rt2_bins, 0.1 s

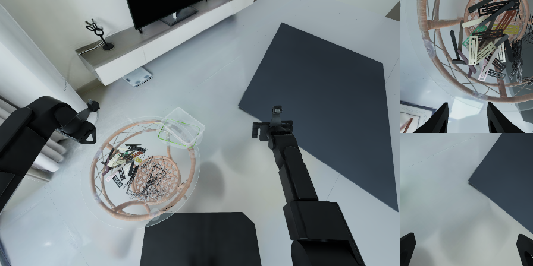R 602 -276 172, 83 -10 -55, -2 -99 14, 99. L 507 413 210, 0 1 -100, -41 -91 -1, 37. Base. Camera 224 25 733, 51 -2 -86, -1 -100 2

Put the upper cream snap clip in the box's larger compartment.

0 128 128 126 128 127 128 2 128 128 126 128 128 128 162 128 128 128
